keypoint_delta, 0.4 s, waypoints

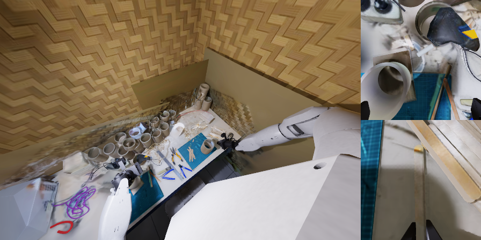R 365 931 374, -51 75 43, 79 20 58, 9. L -312 716 95, -24 91 34, 81 0 58, 89. Base. Head -35 56. Camera 944, 0 82 57, 100 0 0

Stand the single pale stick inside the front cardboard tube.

R494498495504502504497500498 L500500500500500500500500500 B500500500 E500501
